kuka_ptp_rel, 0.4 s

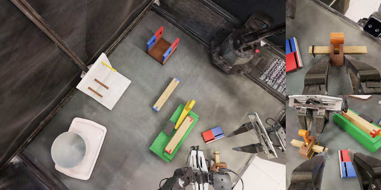R joints 60 16 35 -75 70 140, -178 -129 99, 46 79 -41, 87 -50 0, 37. L joints -11 22 23 -83 24 110, -192 -20 47, -55 -51 -67, -66 75 -3, 24. Camera 97 35 766, 12 -14 -98, -77 -64 0

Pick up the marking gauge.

R: GRIP(36.2)
L: PTP_REL {A1 0.01, A2 0.68, A3 0.34, A4 -2.78, A5 -0.09, A6 2.44}
L: GRIP(0.0)
